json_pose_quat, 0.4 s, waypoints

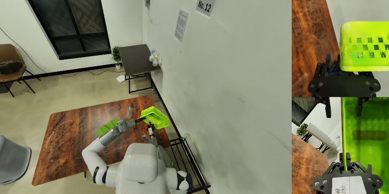R 476 -30 182, 90 29 32, -1 -73 69, 5. L 471 37 253, 63 -54 -56, -1 -73 69, 46. Camera -108 -13 1226, 66 3 -75, 7 -100 2
{"right": {"position": [0.476, -0.030, 0.182], "rotation": [0.203, 0.494, 0.309, 0.787], "gripper": 0.005}, "left": {"position": [0.471, 0.037, 0.253], "rotation": [0.349, 0.874, 0.120, 0.315], "gripper": 0.046}}

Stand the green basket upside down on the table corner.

{"right": {"position": [0.475, -0.030, 0.182], "rotation": [0.202, 0.494, 0.309, 0.787], "gripper": 0.000}, "left": {"position": [0.472, 0.036, 0.254], "rotation": [0.348, 0.875, 0.118, 0.315], "gripper": 0.000}}
